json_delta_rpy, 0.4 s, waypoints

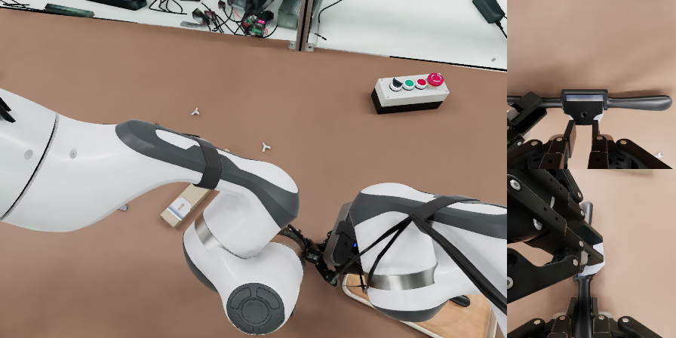R 363 -96 16, 16 55 -82, 96 -28 0, 19. L 388 -39 45, 54 -14 -83, 29 96 2, 22. Camera 158 5 771, 45 8 -89, 17 -98 0

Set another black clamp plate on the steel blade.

{"right": {"position": {"x": 0.0, "y": -0.1, "z": -0.1}, "grip": 0.00}, "left": {"position": {"x": 2.9, "y": -0.2, "z": -3.2}, "rotation": {"roll": 0.2, "pitch": 0.6, "yaw": 0.1}, "grip": 0.00}}
